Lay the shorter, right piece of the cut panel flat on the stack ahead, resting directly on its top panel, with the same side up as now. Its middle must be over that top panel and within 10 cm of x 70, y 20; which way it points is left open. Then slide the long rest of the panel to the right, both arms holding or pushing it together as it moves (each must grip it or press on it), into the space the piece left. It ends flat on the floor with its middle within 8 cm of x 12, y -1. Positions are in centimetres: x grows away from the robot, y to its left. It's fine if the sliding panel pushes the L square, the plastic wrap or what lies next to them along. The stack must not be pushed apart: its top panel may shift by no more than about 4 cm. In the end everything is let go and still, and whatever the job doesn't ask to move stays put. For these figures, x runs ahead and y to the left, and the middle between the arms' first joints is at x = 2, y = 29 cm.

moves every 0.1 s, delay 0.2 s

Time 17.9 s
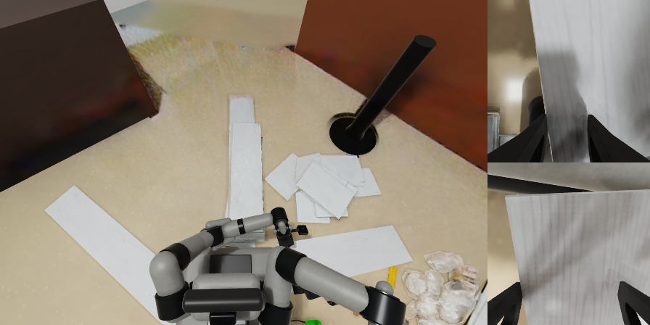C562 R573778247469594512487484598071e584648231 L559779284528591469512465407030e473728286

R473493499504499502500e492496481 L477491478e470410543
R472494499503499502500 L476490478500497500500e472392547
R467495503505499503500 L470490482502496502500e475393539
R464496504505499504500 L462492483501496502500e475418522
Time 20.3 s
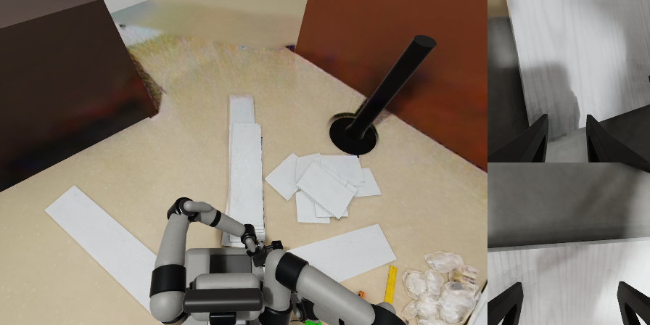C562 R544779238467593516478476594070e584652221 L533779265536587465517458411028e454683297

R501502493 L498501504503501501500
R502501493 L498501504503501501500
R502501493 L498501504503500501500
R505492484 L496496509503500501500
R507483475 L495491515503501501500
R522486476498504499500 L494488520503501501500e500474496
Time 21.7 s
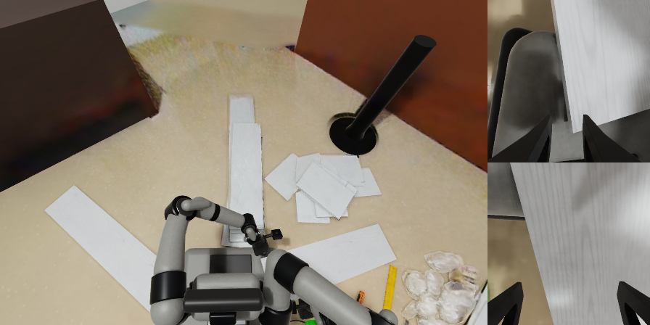C562 R566777232471594519493478597070e579647219 L534774276537586465521456413023e454676295

R538509505499508500500 L523503514501497499500
R523506504499505501500 L518500506
R521506503499505501500e507509500 L517500505501498499495
R526507503498507501500e508510501 L519502509501497500495
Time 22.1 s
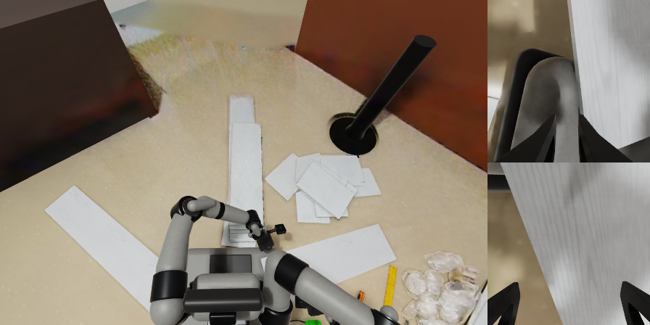C562 R578779235473594521502479598074e583650220 L540776281539586467524456414016e459677296

R537509505498508499500 L524502513501496499500e520504498
R522506505499505501500 L518500507e516500498
R522506504499505501506 L517500506501499499500
R528508503498507501506 L518503510501498500500
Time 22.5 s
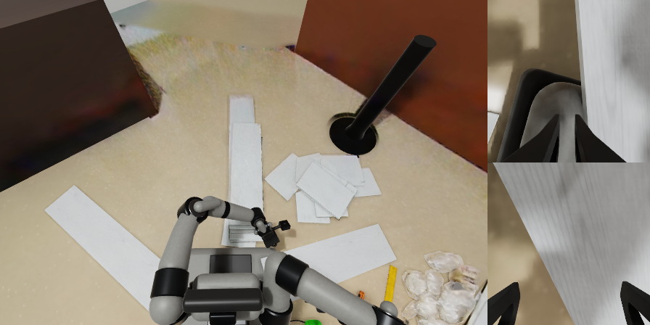C562 R588781237474594522511480597074e585654221 L546777285542585468528454416011e463680296

R537509504498508500500 L522504513501496500500
R522506504499505501500 L516502505
R520507502499505501500 L518501503500499500495
R527508504499507501500 L520503507500498500495
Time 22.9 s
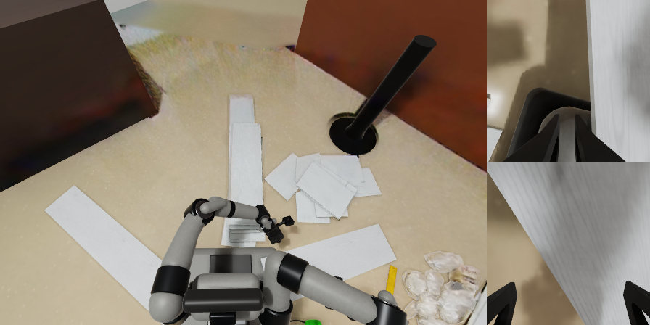C562 R601784240477594523520482596079e590659227 L553779290544584470532453418011e469683295

R537509505498508500500 L526504509500496499500
R522506503499505501500 L519502502501498499505
R520508501498505501505 L518504499501499499496
R526508502498507501505 L520507502501498500500
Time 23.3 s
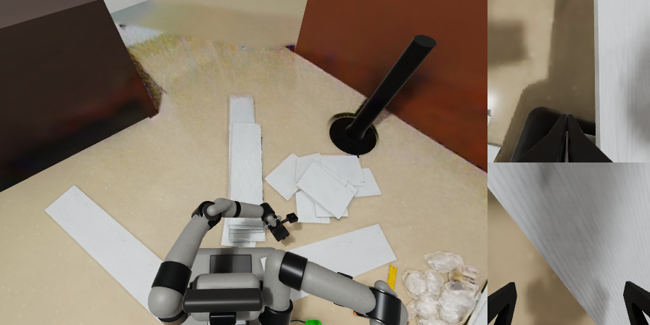C562 R612787243479594525529482594079e593665232 L559782293546584471536452420001e474687295

R536510504498508500500 L523510504501498500500
R521507501498505501500 L515507499e511514496
R520509500497505502500 L516507497501500500500e510516495
R526509503498507502500 L519510499501498500500
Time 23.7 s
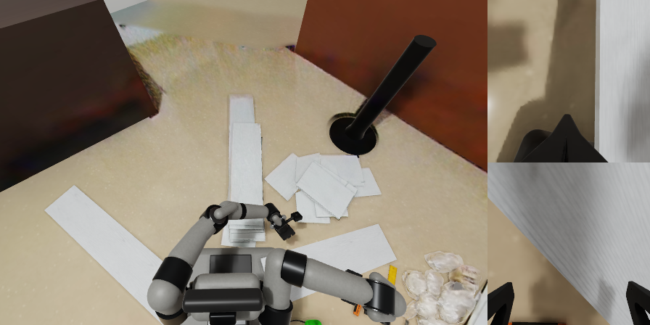C562 R624789245482595526538482591083e595672237 L567785295549583472539450422000e480693293

R535509504498508500500 L520512502502497500500
R519508499498505501500 L516507497
R515508498498504501506 L513506497501500500500
R515506499498504501506 L511506500
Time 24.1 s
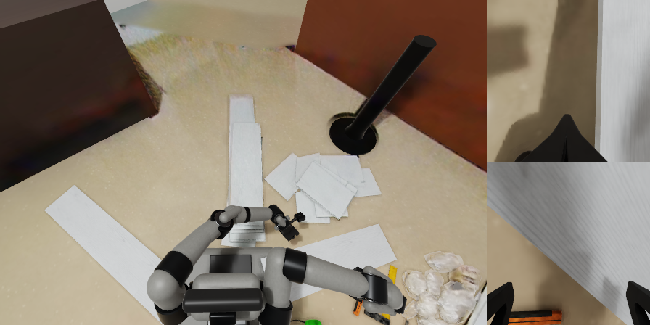C562 R635792248483595527546484587083e597680241 L573789295551581472541448425000e484699290

R517505501499504501500 L510506499502500501500
R512505498498503501500 L510503498e507510495
R509505498 L509502498502501500500e505510496
R506504499499502501500 L507502501
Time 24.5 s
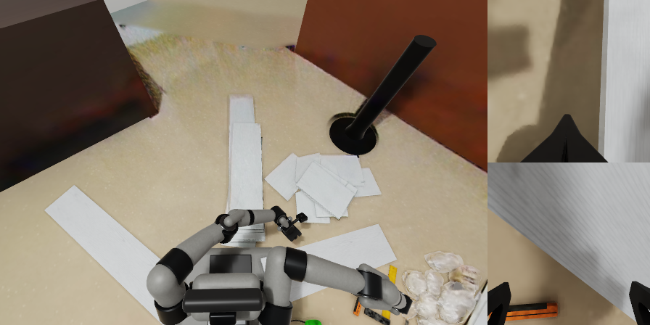C562 R642793249484595527551485585088e598687243 L577792295551581472542448426000e489702288

R506502499 L505501502
R505503497 L506499501502500501500
R505502499499501501500 L506499499
R505503499 L505500500e502505498
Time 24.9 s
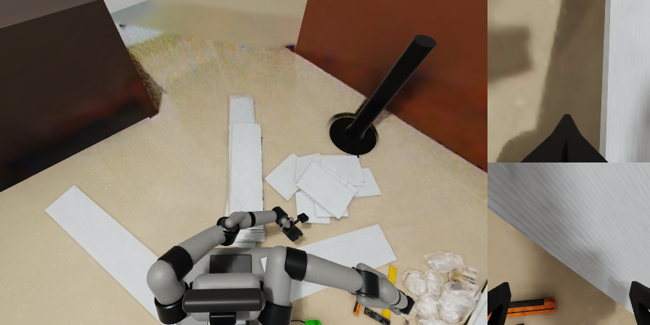C562 R645794249485595526553485583088e598690244 L579794295552581473543448426000e490705286

R504502498499501501500 L504500500e501506499
R502502497 L503499501
R499501498 L500500503503500501500
L500498505503500501500
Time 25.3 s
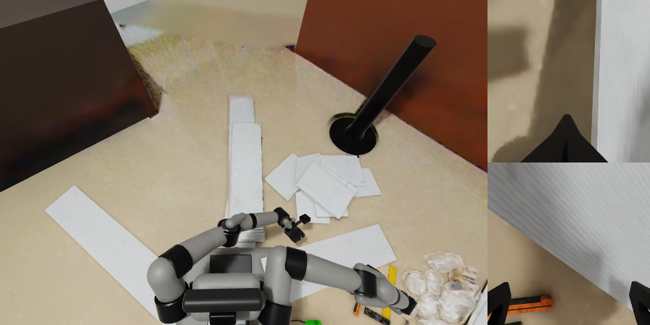C562 R647795250485595526555486583088e598693244 L581794294552580472542447427000e491707285

L501497504503500501500
R499500498 L502497503
L501497504
L501498503
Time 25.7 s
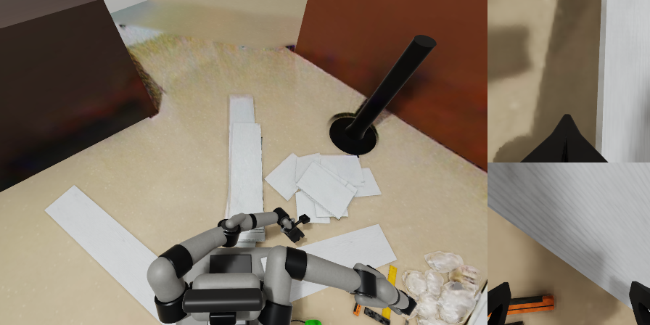C562 R647795249485595526555486583088e598694244 L580795294552581472543447427000e491708285

L501498502
L500499502
L501498501
hold
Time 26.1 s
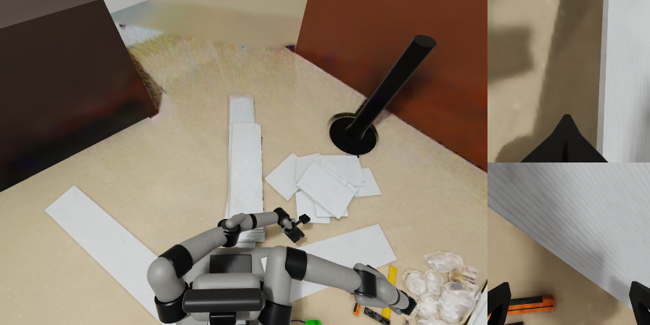C562 R647795249484595526555487583088e598694244 L580795294551581473543448426000e491708285

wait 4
R502510500505505501500 L501505495
R504520500509510502500 L502509491499500499500
R502530494509512504500 L503513487
R497532492509511506500 L502515487
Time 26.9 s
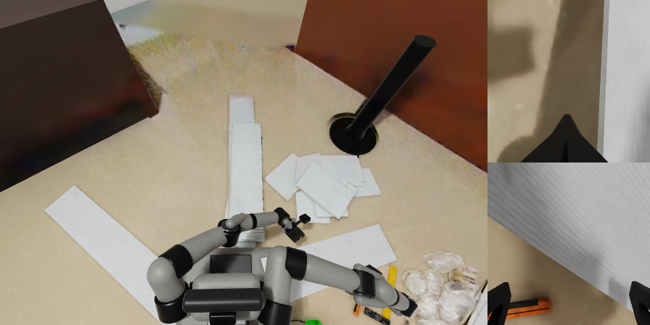C562 R648795250485594530557483581088e598695244 L581795295551582474543449426000e491708285

R500529491510511505500 L502513488498501500500
R500528490509511504500 L504510487
R497523492510511504500 L504506486
R495518496511510505500 L503504486
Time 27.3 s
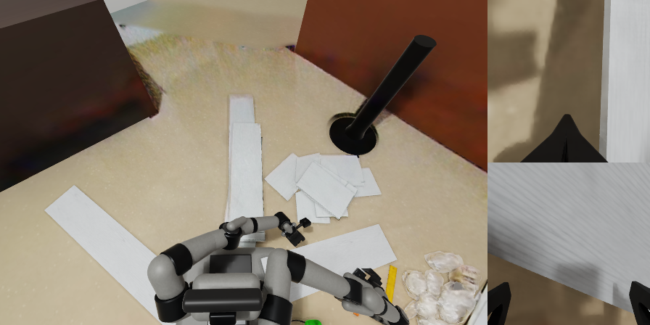C562 R651806252487586549571474565088e596716237 L582799291551582474542449425000e493711283

R496512499513509504500 L501503490
R496509500513509503500 L501503490
R493509499512509504500 L500503491e494512500
R493508502513509505500 L500504490e494514500
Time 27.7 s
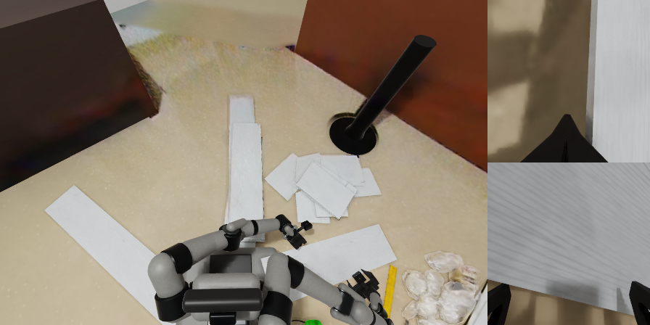C562 R651810253490575566580467549088e592729230 L584800287552581473542448425000e493714282

R495506505508505503500 L498505491
R492507505502502502500 L498504491
R495500508 L498503493
R503490511 L498503494
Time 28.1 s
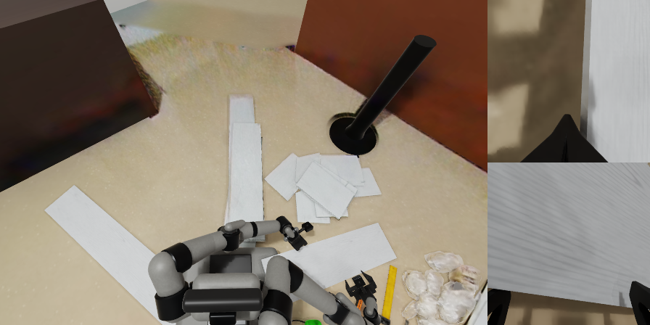C562 R649813253494565575586465537088e590734225 L584800286552582474542450425000e492716282

R510480512 L498503494
R508479509 L498503495
R507476509502499499492 L499502496
R508473511502498499492 L500501497
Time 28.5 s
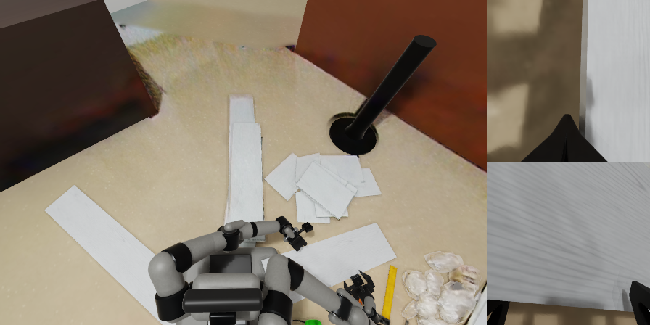C562 R648811254493566575587467537088e592729227 L584801286552582474542449425000e491717282

R508469513501498499489 L500500497e497508499
R507468513499498499494 Le497508500
R505469516498493493491
R505468521497488487494
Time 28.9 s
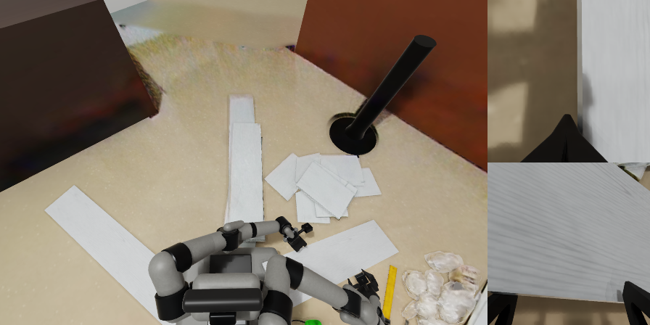C562 R649803255492567574587468539077e596719230 L584801284552581472542447426000e491718282

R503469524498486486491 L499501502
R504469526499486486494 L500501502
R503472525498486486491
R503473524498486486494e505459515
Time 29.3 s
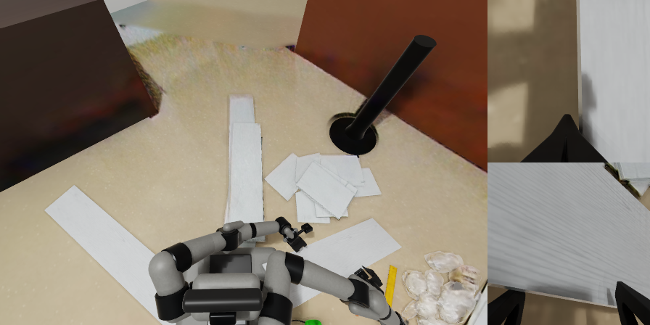C562 R648794259490573567574461554065e599707237 L584801284551581472542448426000e490719282

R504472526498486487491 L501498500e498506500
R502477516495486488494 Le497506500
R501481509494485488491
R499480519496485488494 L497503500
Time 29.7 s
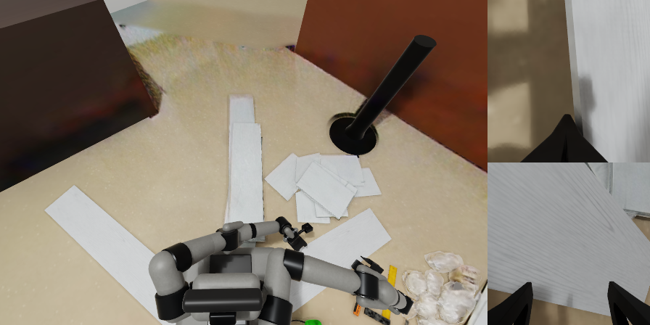C562 R647785267490578562554452569054e600693243 L584800284552581472542447426000e490720282

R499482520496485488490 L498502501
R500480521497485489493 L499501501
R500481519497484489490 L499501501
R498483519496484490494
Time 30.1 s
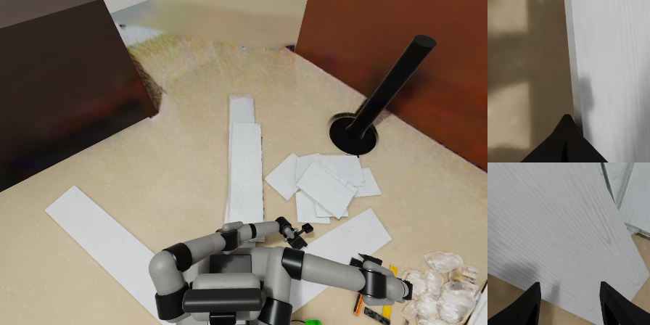C562 R645780271489584552531453582042e599681244 L584800284552580471541447426000e490720282

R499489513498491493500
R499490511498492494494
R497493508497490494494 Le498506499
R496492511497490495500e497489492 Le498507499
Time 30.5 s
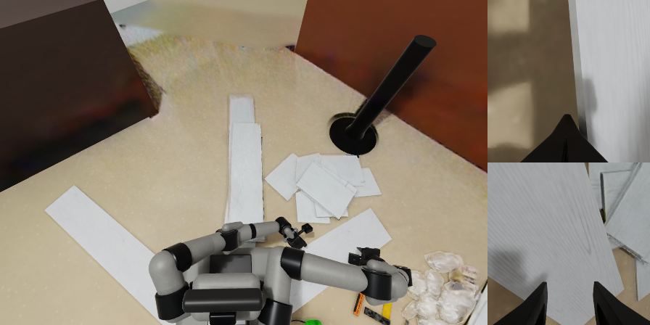C562 R644775277490588547511454588033e597673244 L584801284552581472542447426000e490721282

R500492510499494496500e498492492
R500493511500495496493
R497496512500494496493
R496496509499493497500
